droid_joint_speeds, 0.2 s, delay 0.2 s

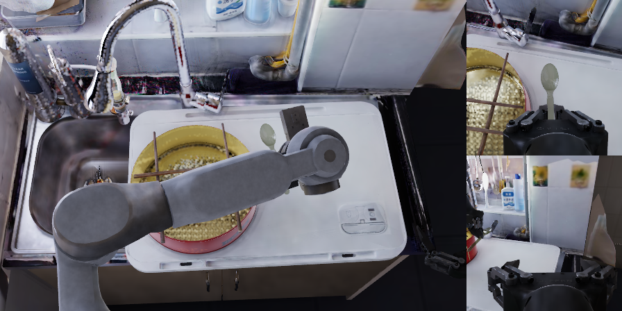R joints -105 58 71 134 41 -33 -22, 421 -348 160, 93 24 -27, 25 -97 2, 102. L joints 151 81 -111 -78 -159 3 -81, 599 -52 97, 47 11 -88, 22 -98 -1, 12. Camera 95 64 1095, 46 -2 -89, -5 -100 0

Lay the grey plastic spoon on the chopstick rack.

[0.00, 0.00, 0.00, 0.00, 0.00, 0.00, 0.00, 0.00, -0.10, -0.77, -0.03, -0.58, -0.12, 0.36, 0.03, 1.00]
